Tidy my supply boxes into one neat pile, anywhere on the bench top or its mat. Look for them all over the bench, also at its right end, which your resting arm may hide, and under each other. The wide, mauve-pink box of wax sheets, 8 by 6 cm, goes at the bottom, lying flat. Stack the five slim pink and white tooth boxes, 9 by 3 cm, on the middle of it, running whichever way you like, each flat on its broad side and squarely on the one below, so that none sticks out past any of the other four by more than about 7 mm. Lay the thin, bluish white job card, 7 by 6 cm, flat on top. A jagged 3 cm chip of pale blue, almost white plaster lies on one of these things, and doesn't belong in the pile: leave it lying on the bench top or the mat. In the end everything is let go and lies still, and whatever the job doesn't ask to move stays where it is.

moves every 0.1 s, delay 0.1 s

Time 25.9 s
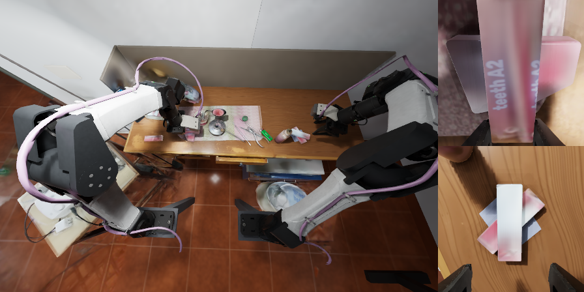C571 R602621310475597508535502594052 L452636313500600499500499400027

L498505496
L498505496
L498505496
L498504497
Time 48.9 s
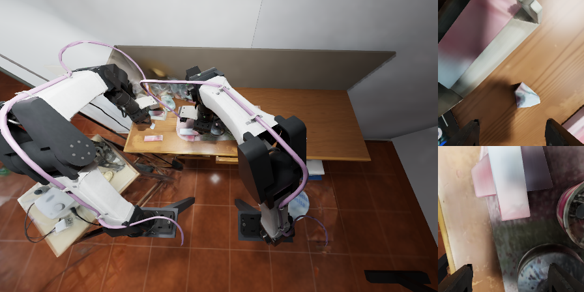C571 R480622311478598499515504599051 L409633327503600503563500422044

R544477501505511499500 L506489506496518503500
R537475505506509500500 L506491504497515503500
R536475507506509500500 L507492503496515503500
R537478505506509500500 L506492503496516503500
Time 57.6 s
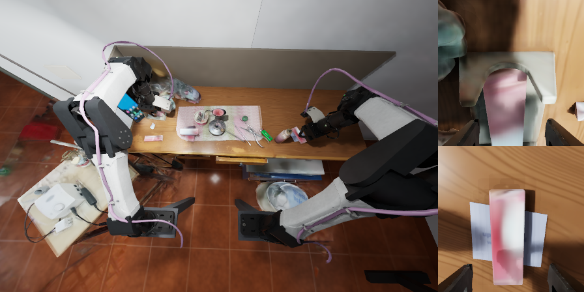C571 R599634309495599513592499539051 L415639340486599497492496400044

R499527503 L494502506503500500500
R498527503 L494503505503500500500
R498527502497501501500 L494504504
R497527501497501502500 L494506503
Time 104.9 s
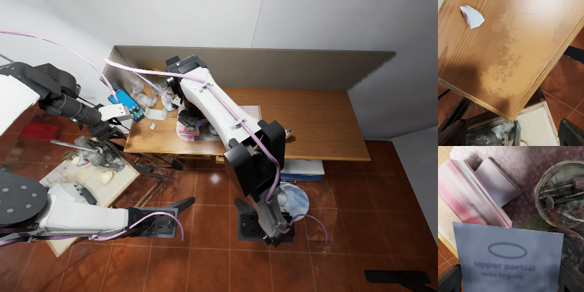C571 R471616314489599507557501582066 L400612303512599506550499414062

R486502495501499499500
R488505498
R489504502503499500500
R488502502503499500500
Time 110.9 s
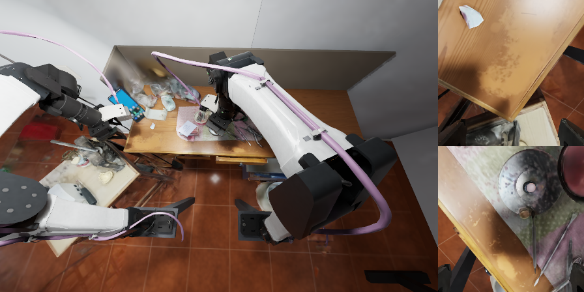C571 R503609308491599507556499583081 L400612302512599506550499414062

R531505496499496501500
R538506493498496501500
R530506495498497501500
R530505495498497501500
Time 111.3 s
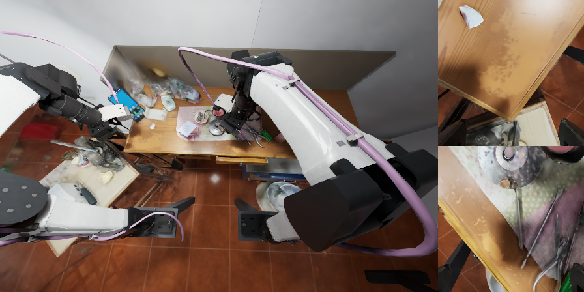C571 R514608308491599508556499583081 L400612302512599506550499414062

R530506494498496502500
R534507491497496502500
R530506493498497501500
R524506494498497501500
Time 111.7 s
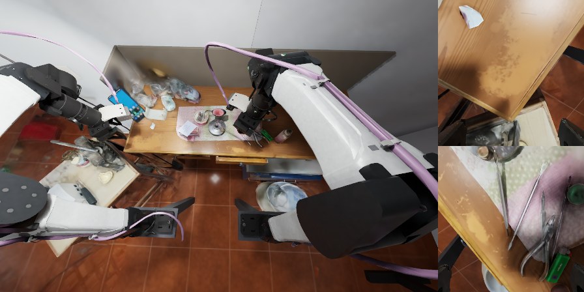C571 R525607308490599509557498582081 L400612302512599506550499414062

R518507493497496501500
R517508492497496502500
R517508493497497502500
R513508492496497502500
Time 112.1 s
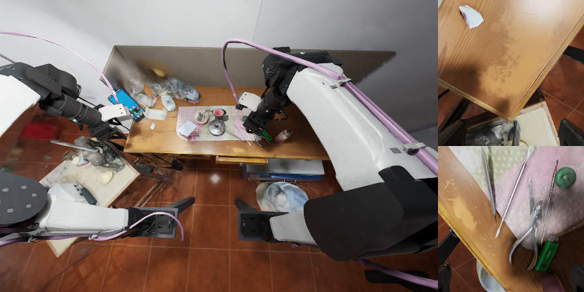C571 R532606308490599510556497583081 L400612302512599506550499414062

R509507493496497502500
R507507492496498502500
R507507492496498502500
R508507492497498502500
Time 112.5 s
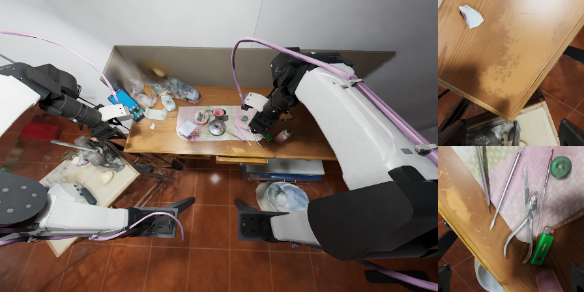C571 R536606308490599510555497584081 L400612302512599506550499414062

R507507492497498502500
R504507492496499502500
R501508493496499502500
R499509493496499502500
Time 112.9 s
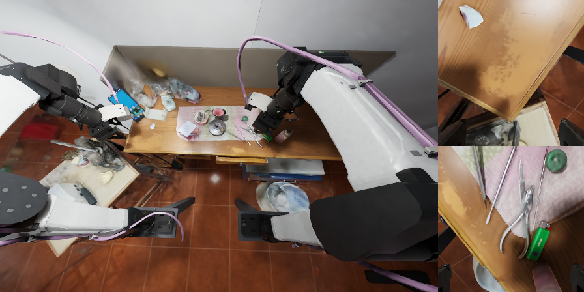C571 R538606307490599510555497584081 L400612302512599506550499414062

R499509493496499502500
R499509493496499502500
R499509493496499502500
R499508493496499501500
R499506495497499501500
R499504497
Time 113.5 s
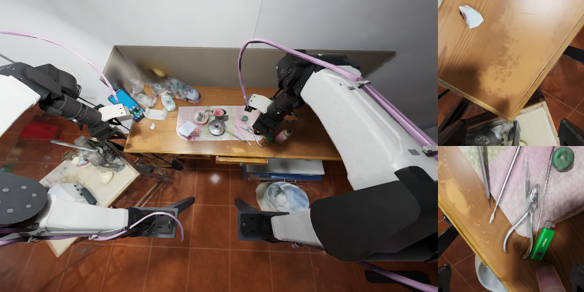C571 R538607306489599508554499584081 L400612302512599506550499414062

R500503499
R500503499
R501503500
R500502500
R500502500
R500502500
R500502500
R500502500
R500502500
R500502500
hold
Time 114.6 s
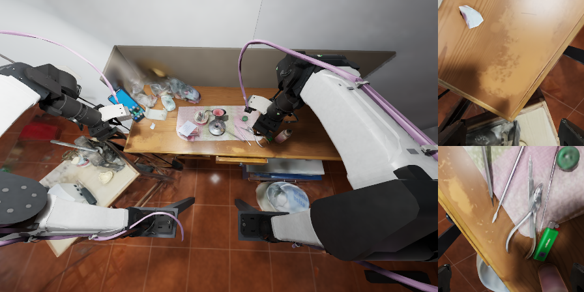C571 R538607305488599507554500584081 L400612302512599506550499414062

hold
hold
hold
hold
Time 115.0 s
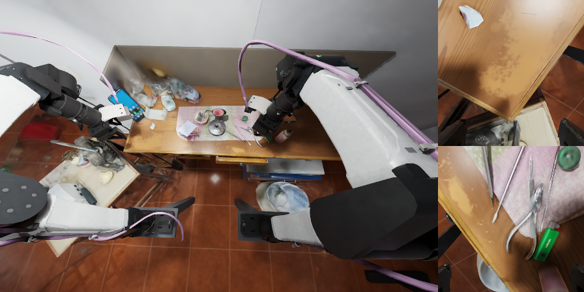C571 R538608305488599507554501584081 L400612302512599506550499414062

hold
hold
hold
hold
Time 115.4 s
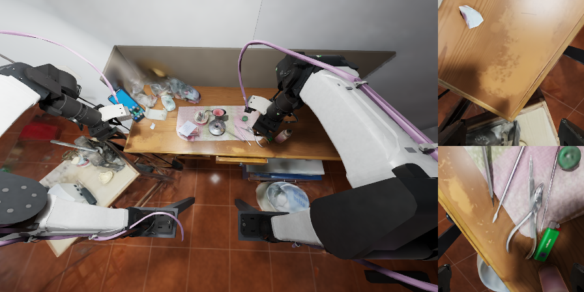C571 R538608305488599507554501584081 L400612302512599506550499414062

hold
hold
hold
hold
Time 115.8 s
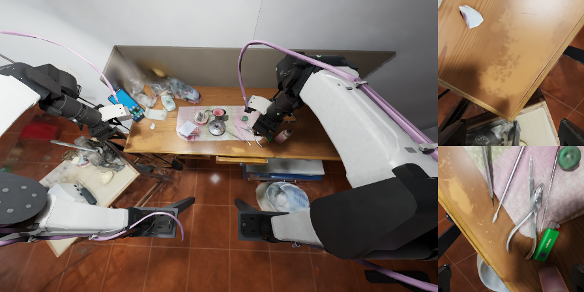C571 R538608305488599507554501584081 L400612302512599506550499414062

done
